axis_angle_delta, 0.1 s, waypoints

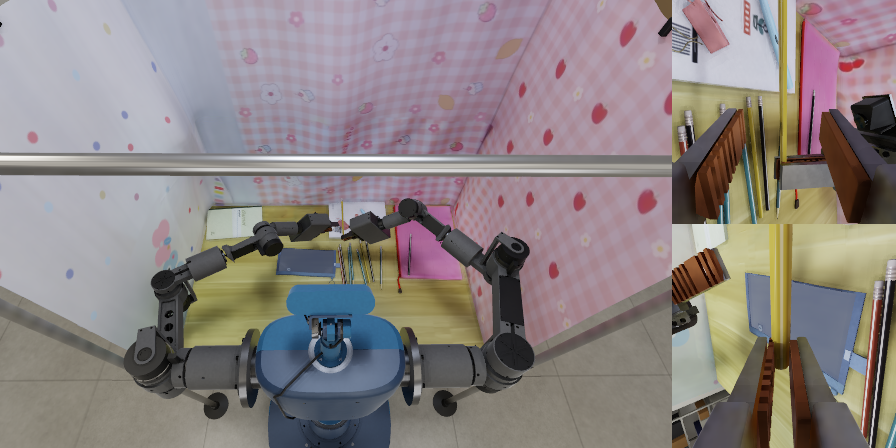R 496 -57 122, 4 79 -62, 0 -62 -79, 6. L 527 -10 145, 39 -76 -53, 0 -57 82, 33. Camera -172 3 1196, 56 -2 -83, -1 -100 2

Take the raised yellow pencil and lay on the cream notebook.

right position: -0.1 -0.1 0.0; rotation: -0.94 0.31 0.12 0.3; gripper: 0.0
left position: 0.0 0.0 -0.1; rotation: 0.36 0.87 0.33 0.6; gripper: 3.1
